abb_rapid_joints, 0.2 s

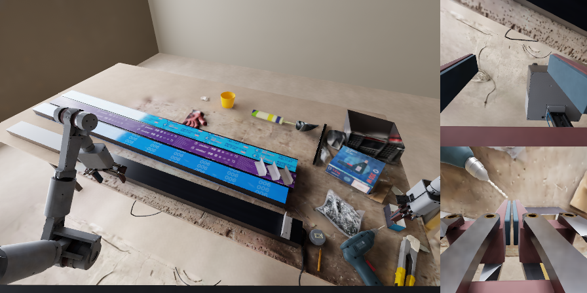R joints 117 -35 -93 -78 51 107 -76, 441 -677 89, -1 -1 -100, 92 -38 0, 2. L joints -115 -85 103 -114 -12 134 -19, 533 410 192, 4 1 -100, 1 -100 -1, 78. Torso joints 644. Base. Camera 114 1 803, 71 0 -71, 0 -100 0
T_ROB_R: MoveAbsJ [116.6,-35.3,-93.3,-77.9,51.0,107.0,-76.2], vmax, fine, tool0;
T_ROB_R: g_MoveTo 2.4;
T_ROB_L: MoveAbsJ [-114.6,-85.2,102.9,-113.9,-11.8,134.4,-19.4], vmax, fine, tool0;
T_ROB_L: g_MoveTo 78.2;
Set_torso [644.0];
Set_base [0.0,0.0,0.0];

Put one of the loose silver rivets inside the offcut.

T_ROB_R: MoveAbsJ [120.3,-34.7,-93.6,-70.7,49.7,105.9,-82.1], vmax, fine, tool0;
T_ROB_R: g_MoveTo 0.0;
